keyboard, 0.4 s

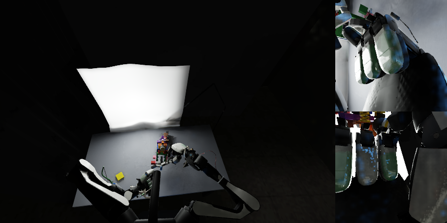R 23 936 330, -88 35 -32, 30 -11 -95, 15, tips 44 90 63, 48 53 71, 19 76 -1, 32 72 -13, 47 73 -29. L -84 979 259, 40 -21 89, 36 93 5, 22, tips 14 -95 66, 20 -50 71, 9 -76 -4, 27 -74 -14, 44 -77 -30. Camera 1200, 1 78 63, 100 -1 0

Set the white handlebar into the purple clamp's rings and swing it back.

R> d20 r42 w22 k6 e11 j16 x15 L> d27 r33 w1 i12 e6 l2 z6
